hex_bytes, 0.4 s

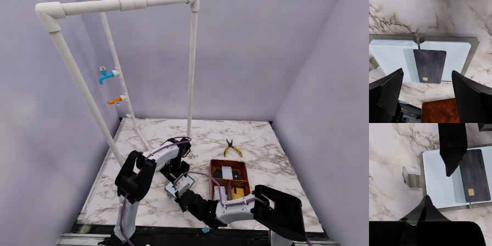R -27 801 285, -62 48 62, 70 0 71, 0. L -19 803 373, -5 100 -6, 64 8 77, 68. Camera 834, 1 71 71, 100 -1 0

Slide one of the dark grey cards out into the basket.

800800800800800800FFF80580A8037F88078053AD
